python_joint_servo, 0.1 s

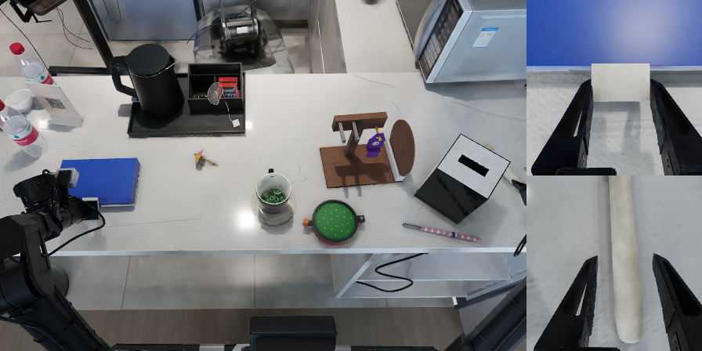R joints -43 143 -110 19 33 -63, 468 -646 60, 72 6 -69, 39 -86 33, 41. L joints 26 115 -55 -5 -15 19, 386 478 52, 57 2 -82, 5 -100 1, 40. Camera 2 28 918, 48 1 -88, 1 -100 0
right.servo_j([-0.759, 2.492, -1.919, 0.326, 0.575, -1.105])
right.gripper.move(0.041)
left.servo_j([0.460, 2.007, -0.959, -0.089, -0.259, 0.329])
left.gripper.move(0.040)

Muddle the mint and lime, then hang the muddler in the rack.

right.servo_j([-0.736, 2.574, -2.001, 0.311, 0.559, -1.082])
right.gripper.move(0.043)
left.servo_j([0.450, 1.964, -1.057, -0.005, -0.274, 0.307])
left.gripper.move(0.037)
